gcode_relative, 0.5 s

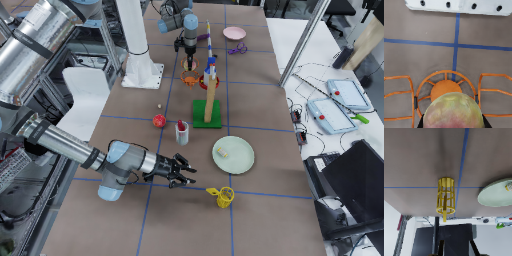R 401 -832 235, 84 -1 -54, 1 100 0, 40. L 331 -12 120, -1 0 -100, -6 100 0, 73. Camera 406 -1129 996, -2 57 -82, 100 7 2

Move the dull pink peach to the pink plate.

T1 G91 G1 X0.0 Y0.0 Z0.0 A0.0 B0.0 C0.0 S39.9
T2 G91 G1 X5.8 Y127.4 Z54.2 A0.1 B0.0 C0.7 S32.9
